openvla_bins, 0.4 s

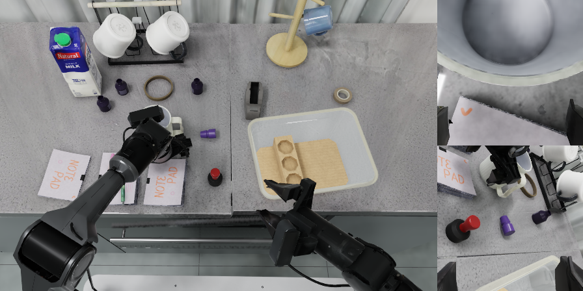R 96 104 681, -64 -41 66, 20 -91 -37, 61. L -142 19 881, -7 14 99, 96 -27 11, 73. Camera 849, 1 -44 -90

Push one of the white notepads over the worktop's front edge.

109 127 146 174 133 99 153 123 138 145 123 124 127 185
